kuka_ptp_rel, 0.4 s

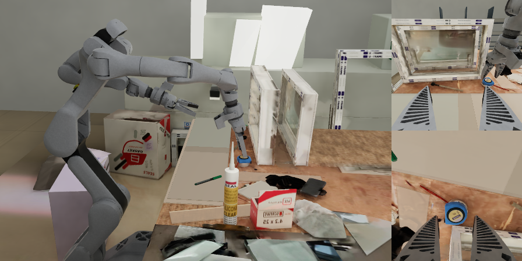R joints 39 -4 -109 -60 -26 37 54, 586 62 72, 25 5 -97, -20 98 0, 81. L joints 129 -3 -8 -164 -5 16 -5, 340 257 207, 94 0 -35, 0 -100 -1, 119. Camera 544 -1768 840, -9 93 -34, 100 10 0

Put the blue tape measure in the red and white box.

R: PTP_REL {A1 -1.48, A2 1.76, A3 -0.66, A4 3.64, A5 -1.51, A6 0.87, A7 -2.05}
R: GRIP(82.1)
